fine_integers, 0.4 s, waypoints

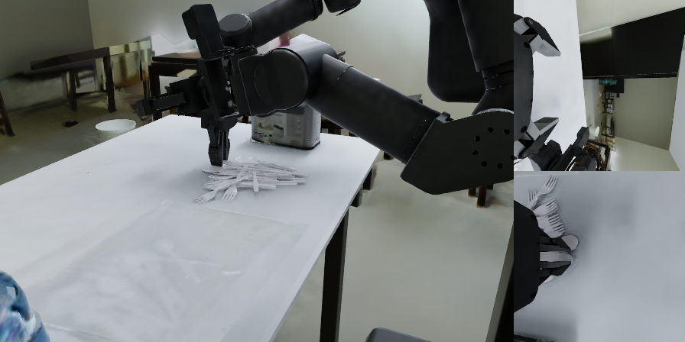R 464 -4 25, 4 1 -100, 9 -100 0, 19. L 454 213 201, 94 -17 -30, -17 -99 1, 107. Camera -50 860 392, 40 -84 -37, -90 -44 0
46412,-367,2487,-31339,-1424,-663,1931,45387,21344,20142,24342,-1954,17937,10660

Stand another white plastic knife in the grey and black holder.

46416,-411,2220,-31373,-1524,-516,0,45387,21344,20142,24342,-1954,17937,10660
